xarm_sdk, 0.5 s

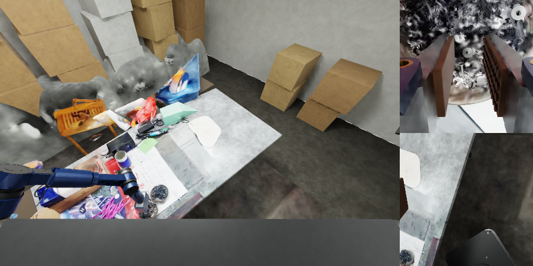R 249 -508 739, 57 -1 -82, -51 -79 -34, 75. L 268 293 38, -1 0 -100, 100 5 -1, 19. Base. Camera 23 1 1049, 63 0 -78, 0 -100 0
right.set_servo_cartesian([249.4, -508.2, 738.7, -157.3, -26.7, -43.8])
right.set_gripper_position(848)
left.set_servo_cartesian([267.7, 293.5, 38.1, -179.6, -0.2, 93.0])
left.set_gripper_position(211)
base.move(0.0, 0.0, 0.0)

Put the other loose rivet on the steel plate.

right.set_servo_cartesian([249.2, -508.4, 738.5, -157.3, -26.6, -43.9])
left.set_servo_cartesian([266.5, 293.6, 33.9, -179.6, -0.2, 93.1])
left.set_gripper_position(231)
